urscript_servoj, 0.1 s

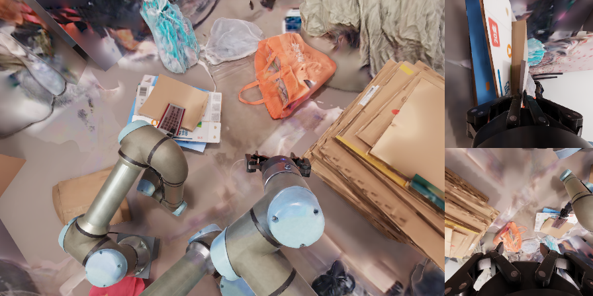R joints 46 -127 110 -96 -70 -41, 381 -277 632, 49 0 -87, -2 100 -1, 87. L joints 61 -14 128 -279 -72 96, 562 151 155, 95 -18 -24, 20 -22 96, 8. Camera 241 -193 1255, 23 8 -97, 10 -99 -6
servoj([0.7978, -2.2097, 1.9228, -1.6827, -1.2249, -0.7072]) # right
rq_move(1) # right
servoj([1.0615, -0.2494, 2.2321, -4.8734, -1.2601, 1.6823]) # left
rq_move(233) # left

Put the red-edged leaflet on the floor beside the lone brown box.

servoj([1.0564, -0.3006, 2.2761, -4.8662, -1.2542, 1.6820]) # left
rq_move(255) # left
